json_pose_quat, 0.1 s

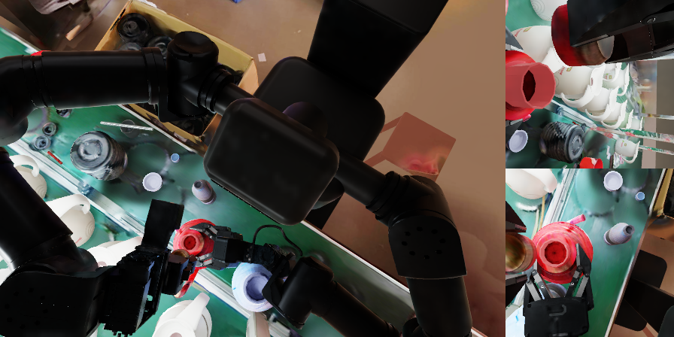R 297 -82 438, -17 -5 -98, -36 93 1, 43. L 263 -94 337, 39 -84 -36, -91 -42 0, 60. Camera 192 37 1076, -22 -15 -96, -56 83 0
{"right": {"position": [0.297, -0.082, 0.438], "rotation": [0.089, 0.182, -0.979, 0.010], "gripper": 0.043}, "left": {"position": [0.263, -0.094, 0.337], "rotation": [0.303, 0.696, -0.444, 0.475], "gripper": 0.060}}

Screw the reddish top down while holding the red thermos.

{"right": {"position": [0.297, -0.082, 0.439], "rotation": [0.086, 0.184, -0.979, 0.015], "gripper": 0.000}, "left": {"rotation": [0.304, 0.697, -0.444, 0.474], "gripper": 0.019}}
